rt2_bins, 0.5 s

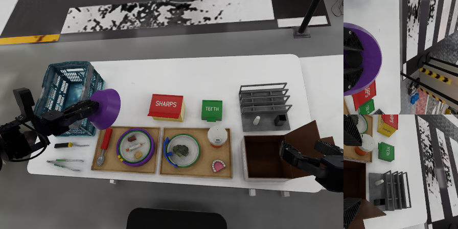R 309 -437 277, 66 25 -71, 8 -96 -27, 84. L 466 192 244, 68 -51 -53, -40 -86 31, 29. Camera 143 -205 858, 41 16 -90, 4 -99 -16

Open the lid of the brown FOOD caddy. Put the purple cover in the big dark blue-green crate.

0 133 156 130 159 125 133 33 150 158 149 121 129 127 255
